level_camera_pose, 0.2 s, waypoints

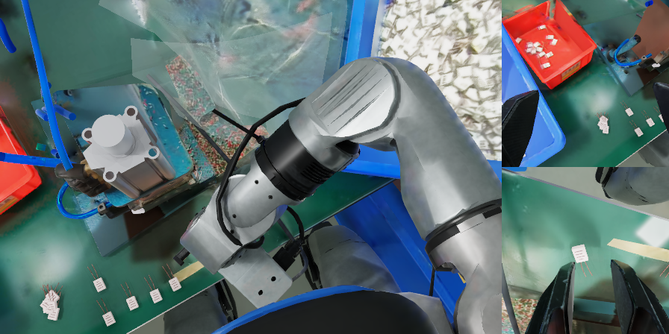R -38 721 42, -5 100 4, -70 -1 -71, 25. L -276 543 -38, 3 59 81, 100 -4 -1, 82. Camera 747, 0 98 18, 100 0 0
R490680261495600504430499429025 L431636241503559581600496499082

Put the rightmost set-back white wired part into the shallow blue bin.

R492681261495600504431499428026
